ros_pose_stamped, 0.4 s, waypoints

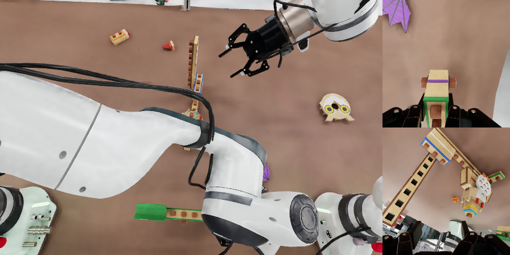R 408 -118 284, -22 74 -64, -78 -52 -34, 64. L -12 -90 116, -3 26 -97, -100 5 4, 32. Camera 5 1 790, 37 -2 -93, 2 -100 3
right_pose: {position: {x: 0.4082, y: -0.1183, z: 0.2841}, orientation: {x: -0.827, y: 0.366, z: 0.275, w: 0.325}}
right_gripper: {position: 0.0644}
left_pose: {position: {x: -0.0116, y: -0.0903, z: 0.1159}, orientation: {x: -0.682, y: 0.719, z: 0.105, w: 0.080}}
left_gripper: {position: 0.0325}

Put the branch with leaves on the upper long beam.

right_pose: {position: {x: 0.3424, y: -0.1548, z: 0.3591}, orientation: {x: -0.873, y: 0.045, z: 0.250, w: 0.416}}
right_gripper: {position: 0.0653}
left_pose: {position: {x: 0.0612, y: -0.0905, z: 0.2390}, orientation: {x: -0.529, y: 0.848, z: -0.032, w: 0.024}}
left_gripper: {position: 0.0002}
